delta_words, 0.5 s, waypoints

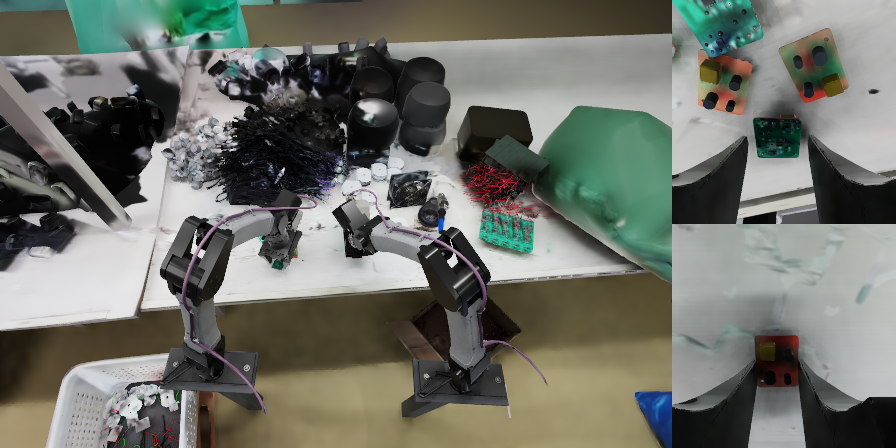R 81 984 518, -3 87 48, 100 -1 9, 30. L -147 983 479, 3 99 16, 95 2 -30, 45. Camera 1003, 2 85 53, 100 -2 0

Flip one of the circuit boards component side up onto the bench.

R tipaway 0 close 19 L down 4 away 2 tipaway 0 open 1
